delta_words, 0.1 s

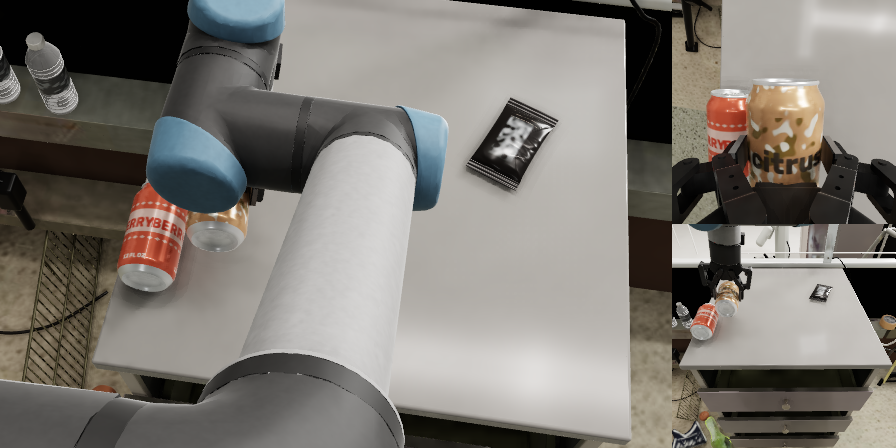R -124 802 490, -16 99 0, 99 16 -3, 62. Camera 909, 0 87 49, 100 0 0

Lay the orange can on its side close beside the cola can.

R left 12 up 4 near 7 cw 1 tipleft 1 close 1
